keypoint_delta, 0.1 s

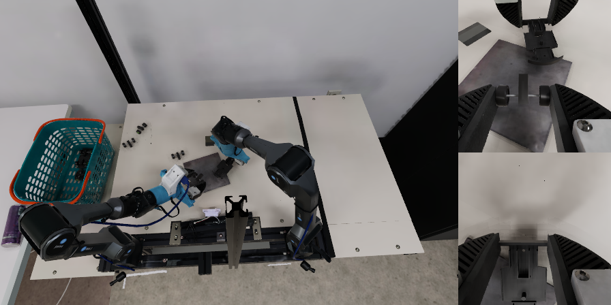R 7 876 488, 11 98 17, 79 2 -62, 49. L -122 854 384, 62 53 58, 69 -1 -73, 50. Camera 1061, -1 86 50, 100 1 0

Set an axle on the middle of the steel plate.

R465505487519501496491501495 L500500500493500508508500492
